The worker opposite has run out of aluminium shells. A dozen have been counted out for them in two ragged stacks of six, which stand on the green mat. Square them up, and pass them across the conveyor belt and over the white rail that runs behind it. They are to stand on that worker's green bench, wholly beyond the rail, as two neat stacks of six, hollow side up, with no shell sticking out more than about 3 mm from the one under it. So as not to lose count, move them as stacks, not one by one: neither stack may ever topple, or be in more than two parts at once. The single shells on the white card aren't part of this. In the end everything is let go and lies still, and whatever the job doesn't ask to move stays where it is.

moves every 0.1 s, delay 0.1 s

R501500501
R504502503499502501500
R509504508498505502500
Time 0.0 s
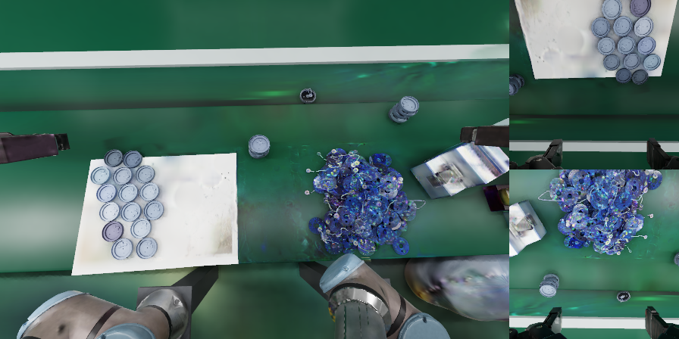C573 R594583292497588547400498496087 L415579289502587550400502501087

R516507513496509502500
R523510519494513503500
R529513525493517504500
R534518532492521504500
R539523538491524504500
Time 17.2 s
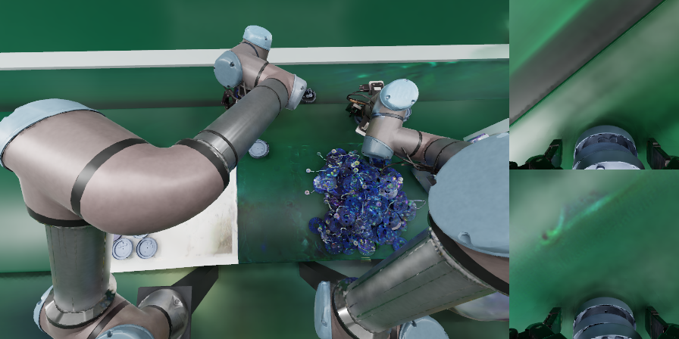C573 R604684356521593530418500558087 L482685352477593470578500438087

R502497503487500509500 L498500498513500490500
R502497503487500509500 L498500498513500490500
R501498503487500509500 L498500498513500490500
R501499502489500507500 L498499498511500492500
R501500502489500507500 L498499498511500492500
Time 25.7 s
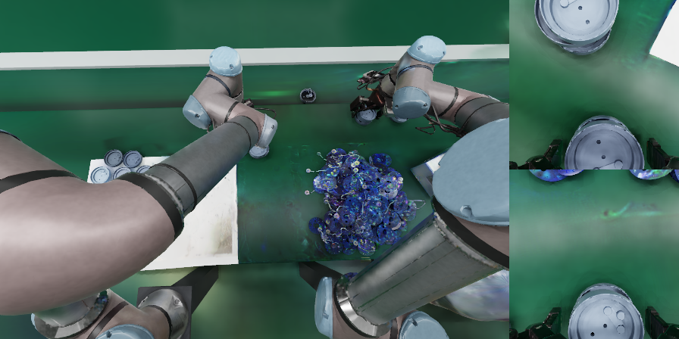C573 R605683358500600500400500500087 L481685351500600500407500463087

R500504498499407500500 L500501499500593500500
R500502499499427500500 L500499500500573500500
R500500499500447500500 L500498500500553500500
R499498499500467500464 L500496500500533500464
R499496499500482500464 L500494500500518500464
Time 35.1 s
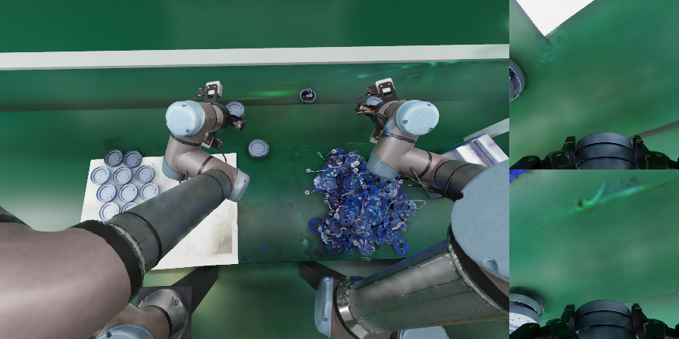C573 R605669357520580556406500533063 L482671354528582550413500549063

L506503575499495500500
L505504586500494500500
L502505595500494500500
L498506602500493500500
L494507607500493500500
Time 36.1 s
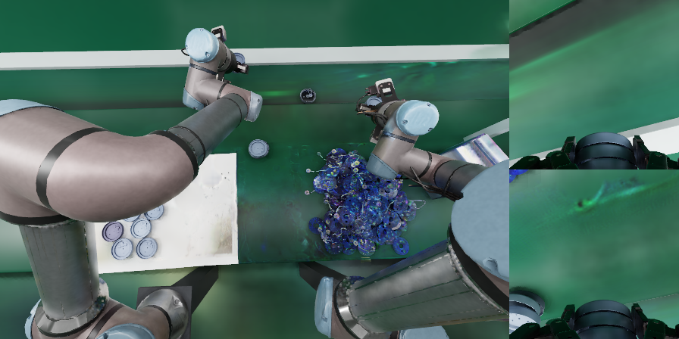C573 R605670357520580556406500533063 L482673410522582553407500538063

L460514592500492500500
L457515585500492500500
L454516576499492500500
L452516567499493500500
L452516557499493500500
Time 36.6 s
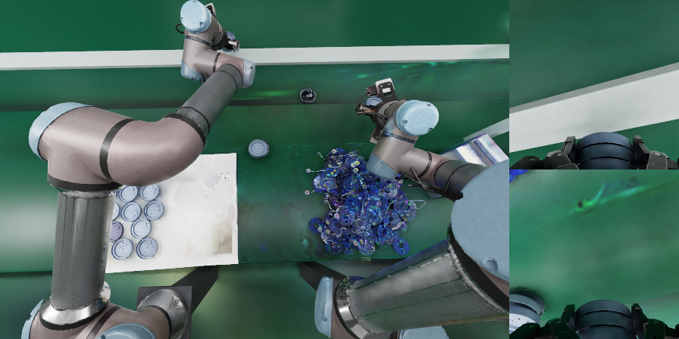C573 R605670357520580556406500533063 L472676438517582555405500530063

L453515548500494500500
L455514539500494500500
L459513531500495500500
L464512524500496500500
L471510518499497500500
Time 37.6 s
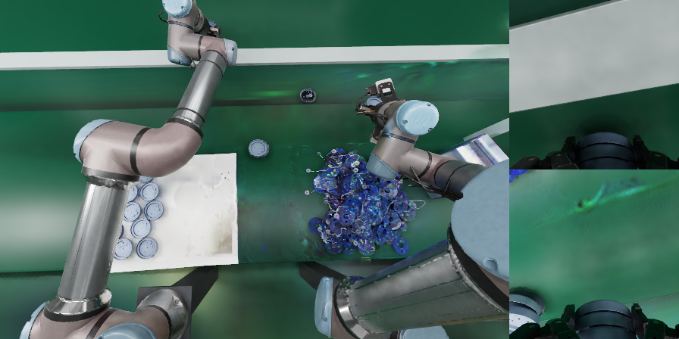C573 R605670357520580556406500533063 L453680457512582556402500522063

L497505500
L498505500
L498504500
L499503500
hold
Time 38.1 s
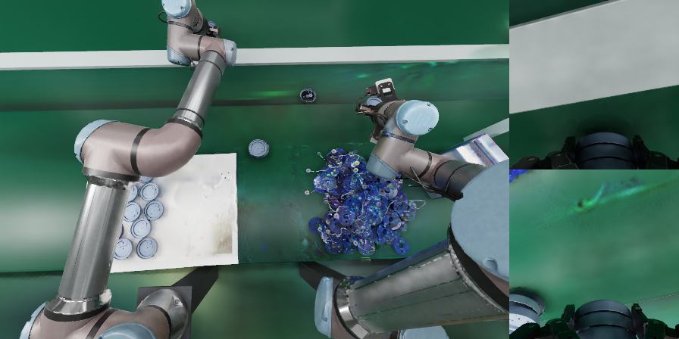C573 R605670357520580556406500533063 L453681457512582556402500521063

hold
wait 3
R500500503
R502500510
R503500521
R505501534
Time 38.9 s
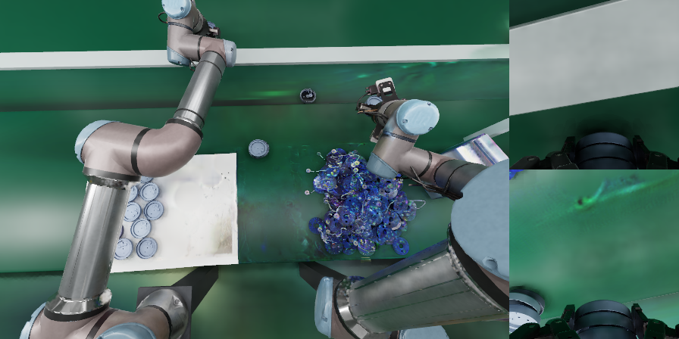C573 R605669358520580557406500533063 L453681457512582555402500522063

R507501549500499500490
R508502563
R509502575500498500490
R509503586500497500490
R508504594500497500490
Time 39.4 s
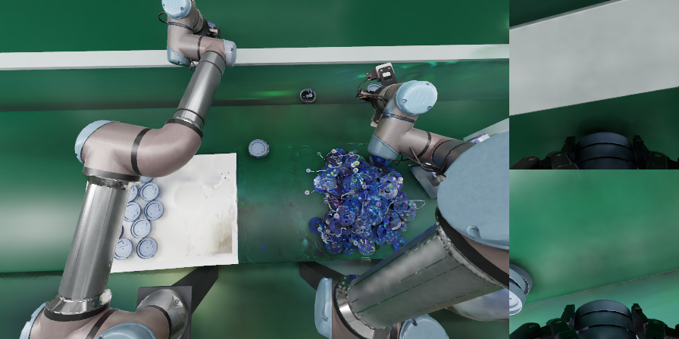C573 R608669373520580557405500533063 L453681457512582555402500522063

R507505600500496500490
R505506605500496500490
R502508606500496500490
R499509606500496500490
R496510604500496500490
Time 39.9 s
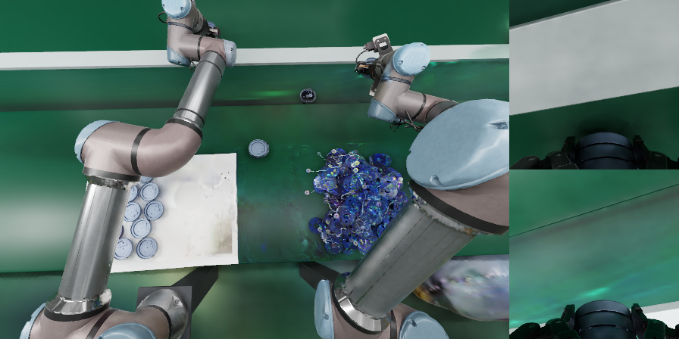C573 R611671403518580558404500529063 L453681457512582555402500522063

R492511600499496500490
R489512595499496500490
R486513588499496500490
R484513580500496500490
R482514571500496500490
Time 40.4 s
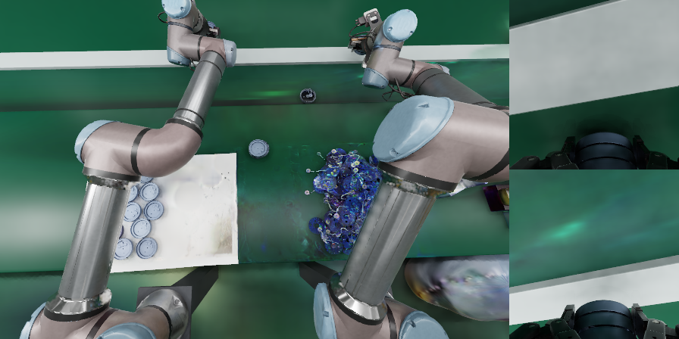C573 R610674433515580558403500525063 L453681457512582556402500522063

R480514562500496500490
R479514554500496500490
R479513545500497500490
R479512537500497500490
R481511530
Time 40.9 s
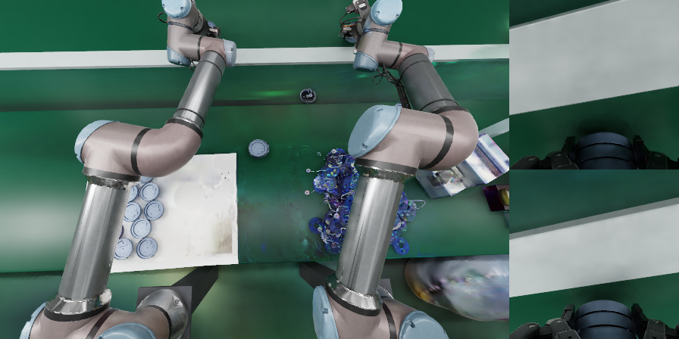C573 R605677452513580559402500522063 L453681457512582556402500522063

R483510523499498501490
R486509517
R489507511
R492505507
R495504503
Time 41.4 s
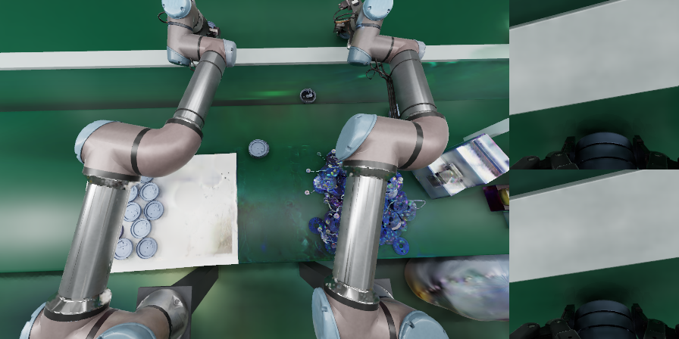C573 R601679459512580559402500520063 L453681457512582556402500522063

R496503501
R497503500
R498502500
R498502500
hold
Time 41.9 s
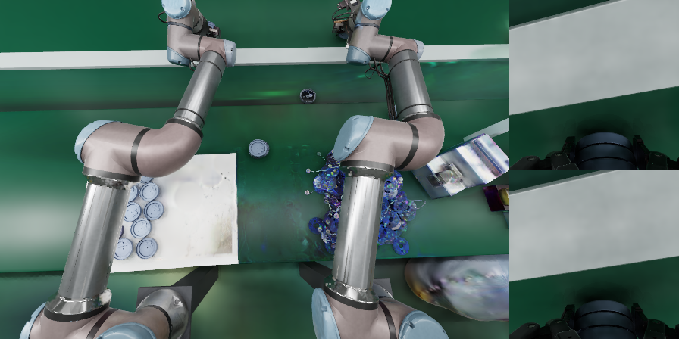C573 R600680460511580559402500520063 L453681457512582556402500522063

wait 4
R501501500 L500501500
L500502500
R501503500 L500503500
R501503500 L500504500
R501504500 L500505500
R500504500 L500506499
R500504500 L500507499
R500504500 L500507499
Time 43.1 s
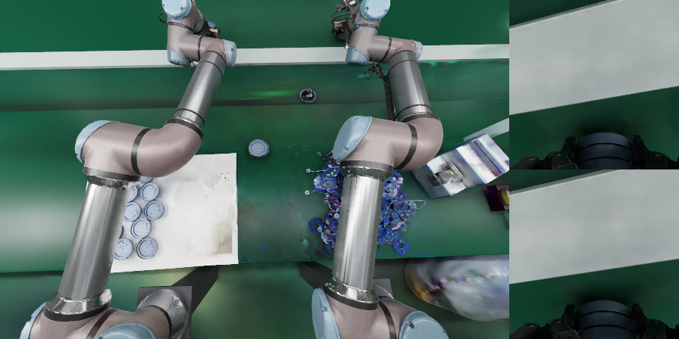C573 R600681460511580559402500520063 L453681457512582556402500522063

R500504500 L500507499
R501504500 L500507500
R501503500 L500507500
R501503500 L500507500
R501503500 L500505500
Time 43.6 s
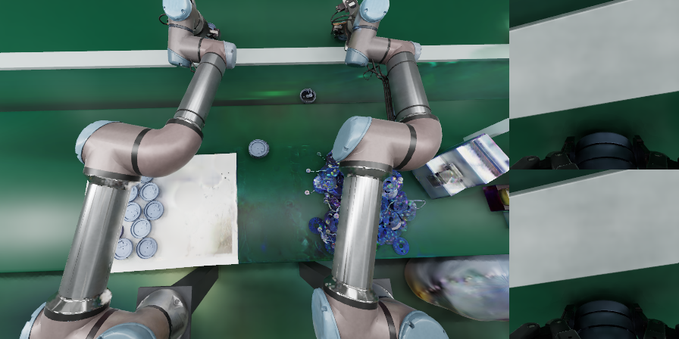C573 R600682460511580559402500520063 L453683457512582556402500522063

R501503500 L500504500
R500502500 L500503500
hold
hold
hold
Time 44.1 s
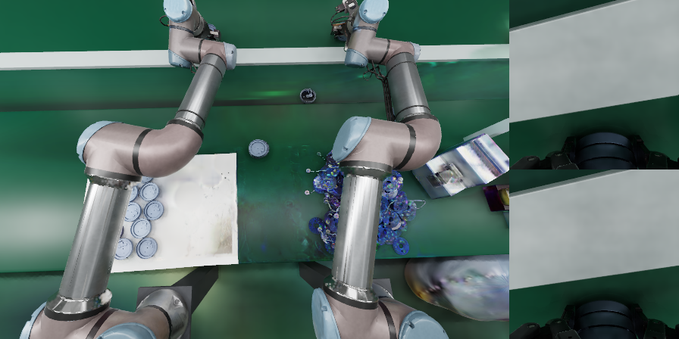C573 R600683460511580559402500520063 L453684457512582555402500522063

hold
hold
R500500500500499500525 L500499500500499500525
R500499500500499500525 L500499500500499500525
R500496498500499500525 L499496497500499500525
R500493495500500500525 L499493495500500500525
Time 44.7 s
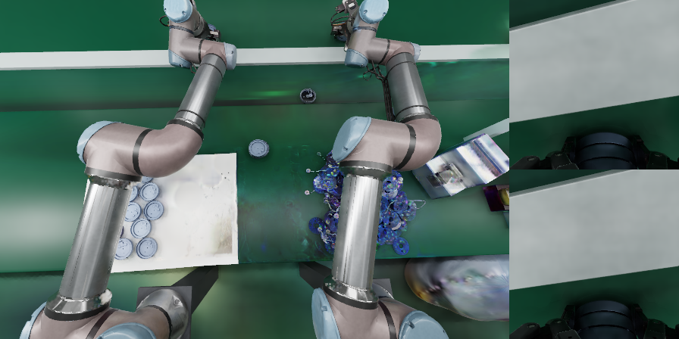C573 R600683460511580559402500519064 L453684457512582556402500521069

R498482487500500500522 L498482488500500500512
R497469481501500499507 L497471482
R496461475 L496463476
R495456470 L495457471
R496464476 L496465476
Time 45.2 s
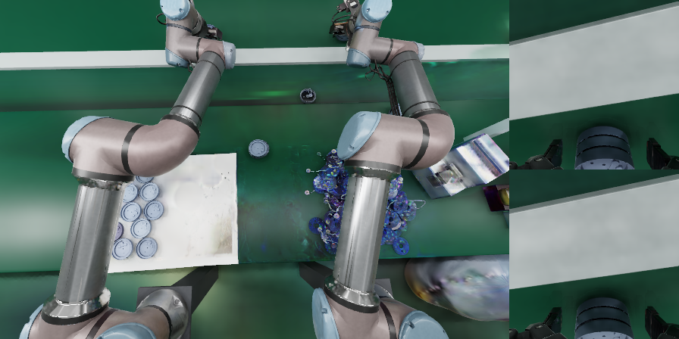C573 R599678456511580559402500519087 L452679453512582556402500521087

R497473483 L497474483
R498483490 L498484490
R499489495 L499491495
R499493498 L500495498
R499494499 L500497499
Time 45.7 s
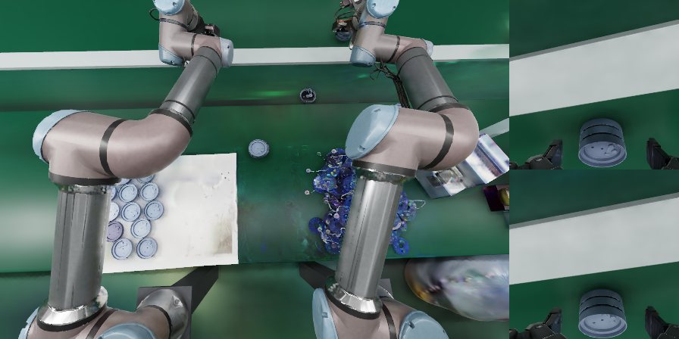C573 R598672451511580559402500519087 L451672448512582556402500521087

R499496500 L500498499
R499497500
hold
hold
hold
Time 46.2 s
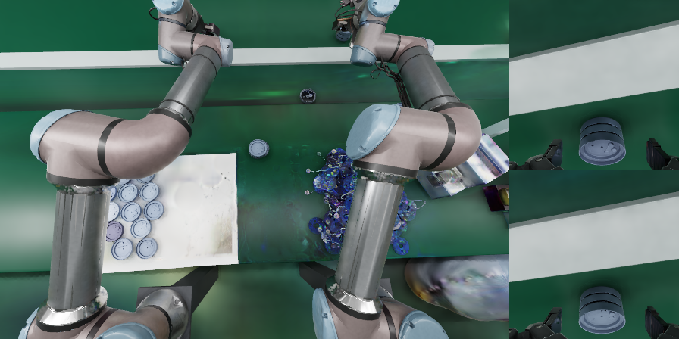C573 R598670450512580559402500519087 L451671448512582556402500521087

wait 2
R502501499
R506501495498498499500
R513501490496496497500
R522502482493492494500
R531501473490489491500
R538501464488485489500
R545501455485482487500
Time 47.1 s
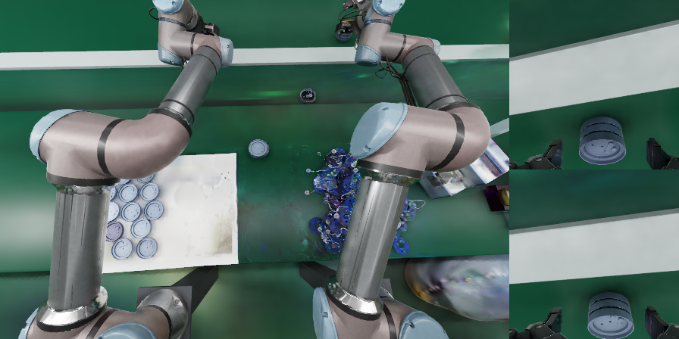C573 R602671447512582556401505513087 L451671448512582556402500521087

R550501446483479486500
R554501437481476486500
R555502429480473487500
R555502421479471488500
R553501414478469489500
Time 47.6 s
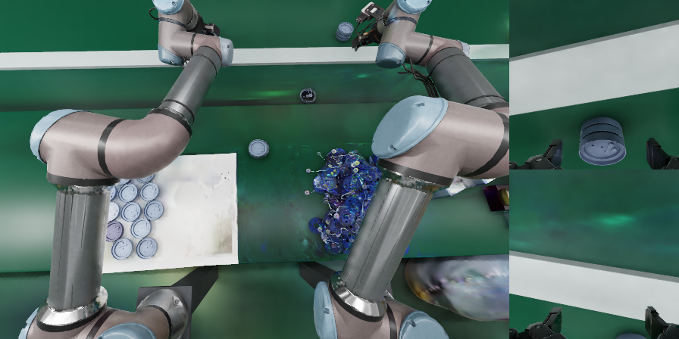C573 R617671430513589543402519489087 L451671448512582556402500521087

R550501408477467490500
R545501403477466492500
R541501400478465494500
R536501399479466496500
R530501400480467498500
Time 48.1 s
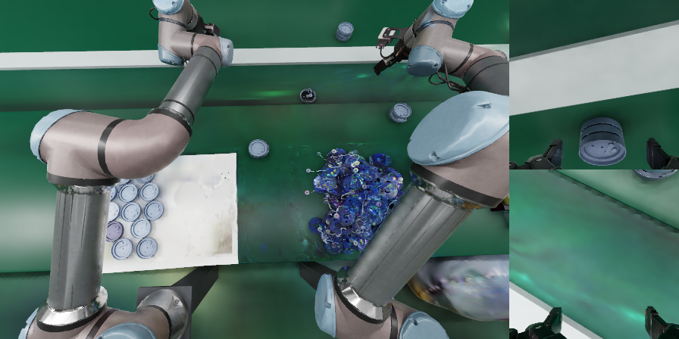C573 R631671403510596525415521452087 L451671448512582556402500521087

R525500403481468500500
R519500407483470502500
R515500414485472503500
R511500422487475504500
R507500433489479504500
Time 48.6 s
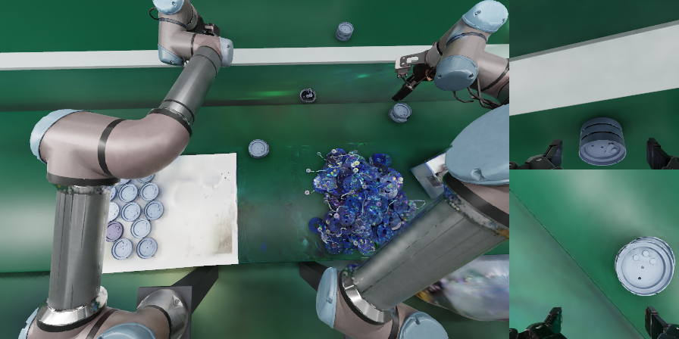C573 R637671375504600509435509425087 L451671448512582556402500521087

R504500446491483503500
R502500461494488503500
R501501474496492502500
R501501485498495501500
R501501492
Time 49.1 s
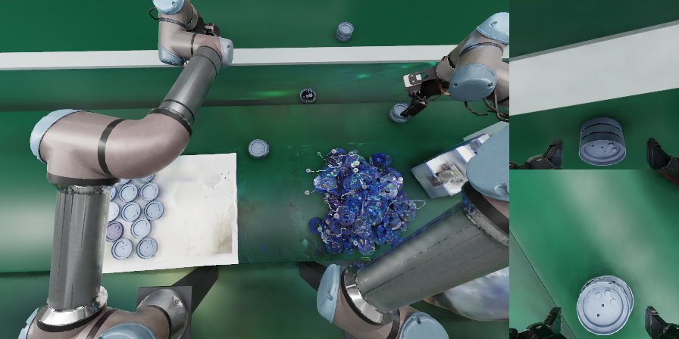C573 R638671359500600500449501414087 L451671448512582556402500521087

R501501495
R501500497
hold
hold
hold
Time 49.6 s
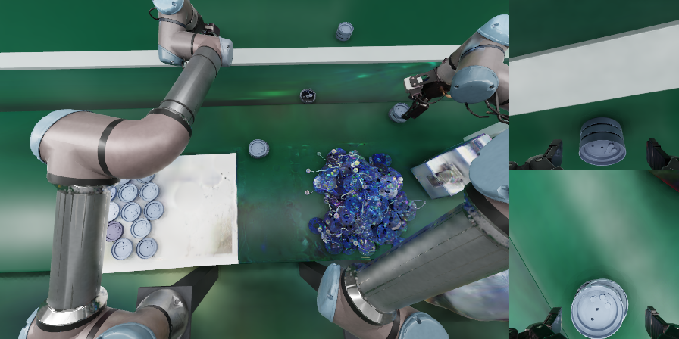C573 R638671358500600500450500413087 L451671448512582556402500521087

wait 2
L504500498
L516499490498498498500
L534498477494496496500
L555495460490494493500
L574494440486491491500
L590494419482488490500
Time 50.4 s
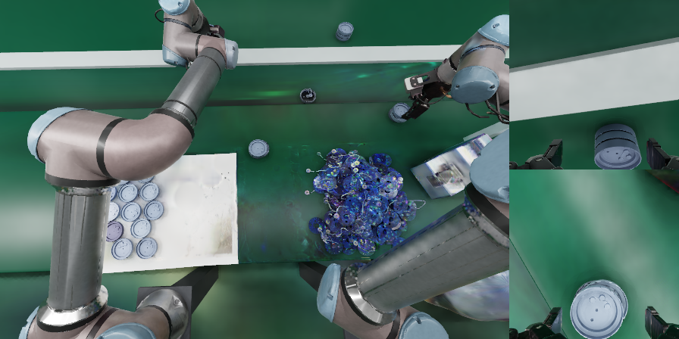C573 R639671358500600500450500413087 L458672443513584552402504518087

L600494397479485490500
L578495414483488493500
L578496398481486494500
L575497381480484495500
L558498402484487496500
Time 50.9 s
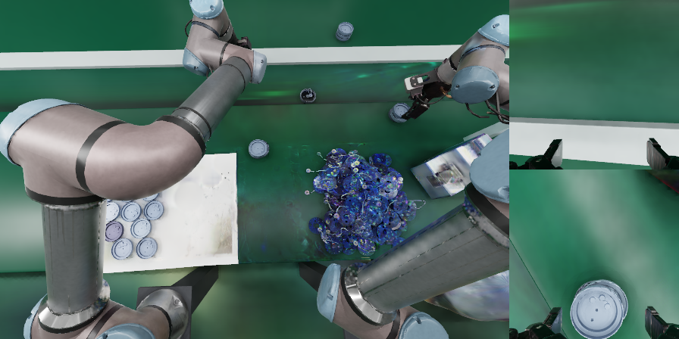C573 R639671358500600500450500413087 L483670416515592537401514503087

L558498383482485498500
L552499369480483499500
L539499393484486500500
L534500378483484502500
L526502370483483504500
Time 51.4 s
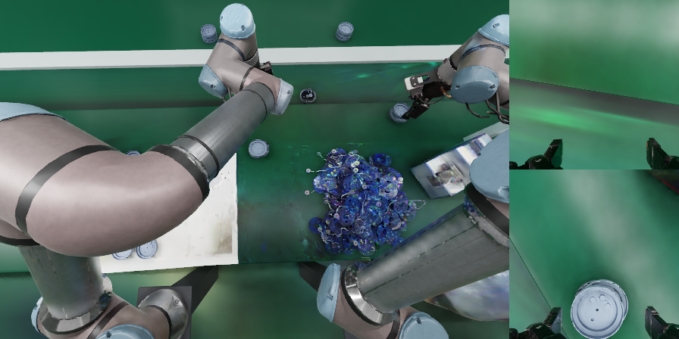C573 R639671358500600500450500413087 L499670381512597521402515485087

L518502396487487503500
L512503389487486504500
L505504391488486505500
L500505393488486506500
L496504403490488506500
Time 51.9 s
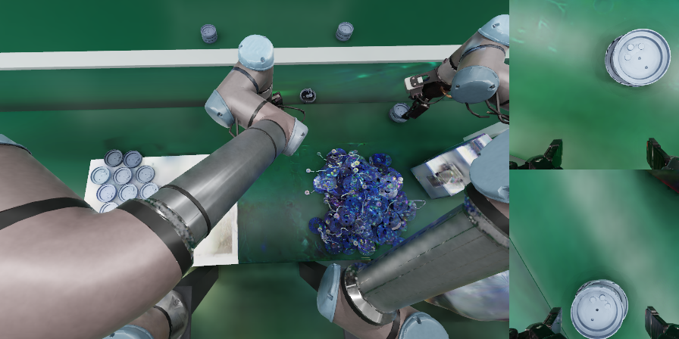C573 R639671358500600500450500413087 L504671347506600508405508469087

L495504425492491505500
L495502450495494504500
L497501471497496502500
L498500485
L499500493
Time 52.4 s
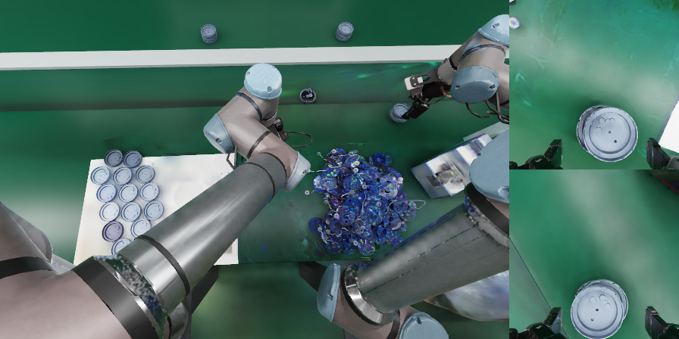C573 R639671358500600500450500413087 L503672326500600500408500460087

L500499497
hold
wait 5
R499506502500496500500 L500506500
R499511503500491500500 L500512499
R499514504500489500500 L501515498
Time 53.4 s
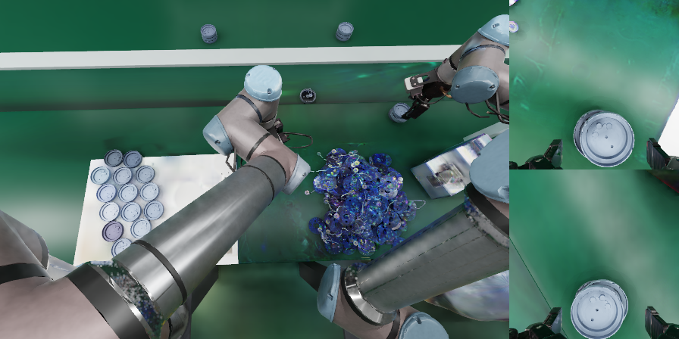C573 R639671358500600500451500413087 L503672325500600500409500459087

R499517504500488500500 L500519498
R499518502500488500500 L500520498
R500518501500489500500 L500519499
R500517501500490500500 L500519499
R500516500500491500500 L500517500
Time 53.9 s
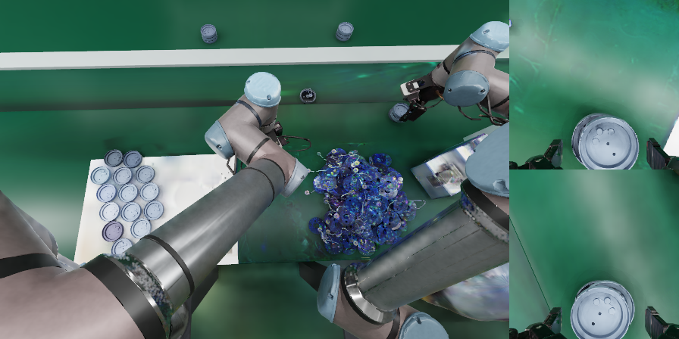C573 R638676359500600500461500408087 L503677325500600500409500459087

R500514500500492500500 L500516500
R500513500500492500500 L500514500
R500512500500493500500 L500513500
R500511500500493500500 L499512500
R500510500500493500500 L499511499
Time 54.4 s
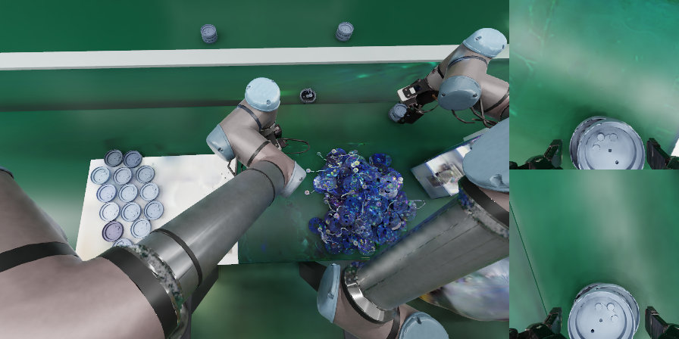C573 R638680359500600500470500405087 L503681325500600500409500459087

R500509500500493500500 L499510499
R500508500500494500500 L499509499
R500507500500494500500 L500509500
R500506500500495500500 L500508500
R500505500500496500500 L500507500
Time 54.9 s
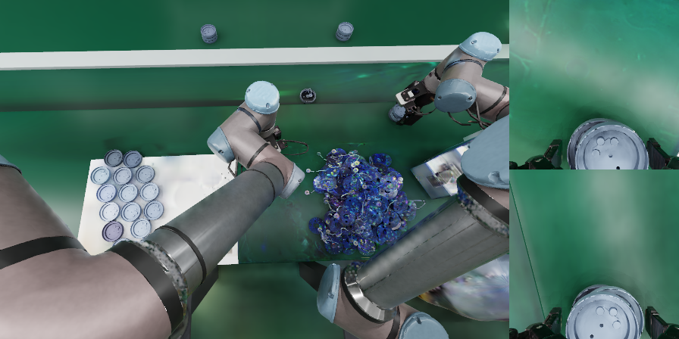C573 R638682359500600500476500403087 L503683325500600500409500459087

R500505500500494500500 L500506500
R500504500500492500500 L500506500
R500504500500490500500 L499506499
R500504500500489500500 L499506499
R500503500500492500500 L499505499
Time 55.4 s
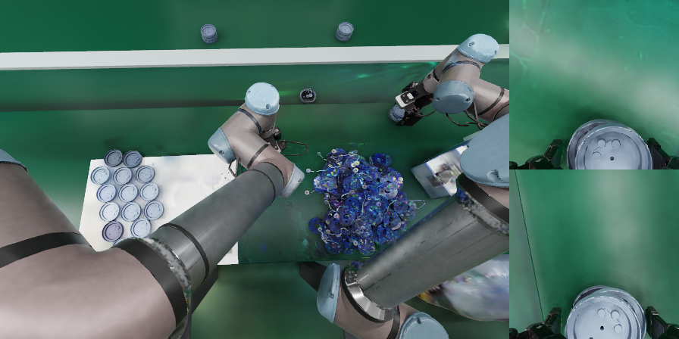C573 R638684359500600500483500401087 L503684325500600500409500459087

R500503500500494500500 L500504500
R500500500500497500500 L500502500
R499498500 L500499500
R499496500500499500464 L500497500500501500464
R499494500500500500464 L500495500500501500464
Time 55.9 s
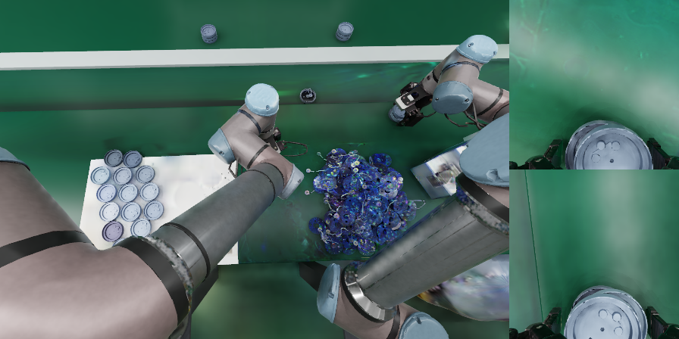C573 R638684359500600500489500401087 L503685324500600500409500459087

R500494500500500500464 L500495500500501500464
R500494500 L500495501
R501494501501500499472 L501496501500500500479
R500496501500500500486 L500497500500500500485
R501496501501500500488 L500497501500500500485
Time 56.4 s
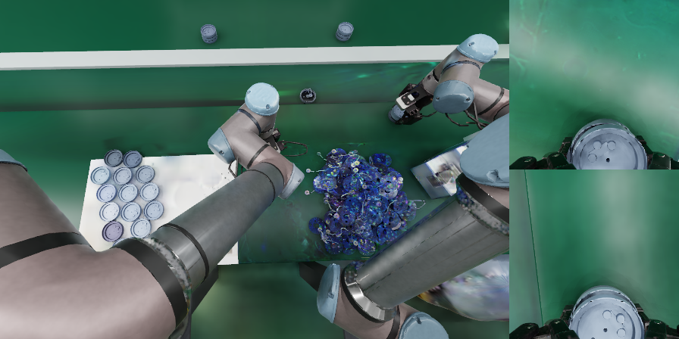C573 R638684359500600499489499401064 L503684324500600500409500459066

R500497501500500500488 L501498501500500500487
R500497501500500500488 L501498501500500500488
R500497501 L500499501500500500488
hold
hold
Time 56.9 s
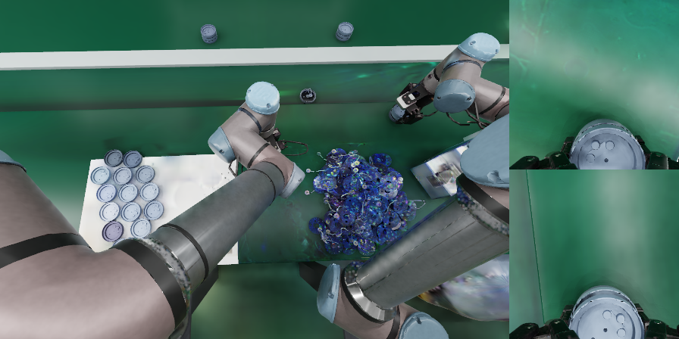C573 R638683359500600499489499401064 L503684324500600499409500459064

hold
hold
hold
hold
R500504499500500500523 L500503500500500500524
R501506499500500500523 L500505500500500500524
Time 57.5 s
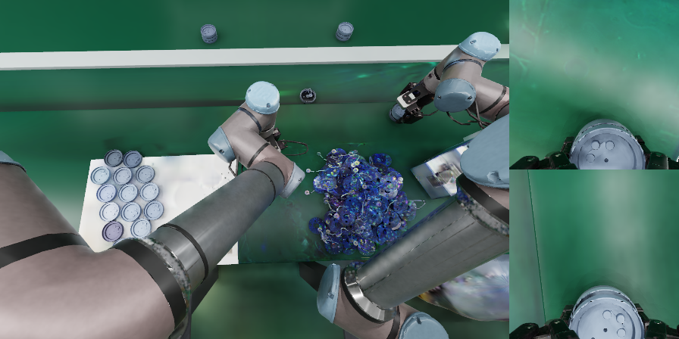C573 R638682359500600499489499401064 L503684325500600499409500460064

R501508500500500500523 L500507500500500500524
R500508499500500500523 L500507499500500500524
R500508499500524500521 L499507498500524500514
R500506498500547500505 L499505498500548500500
R500505499500570500500 L499504498500570500500
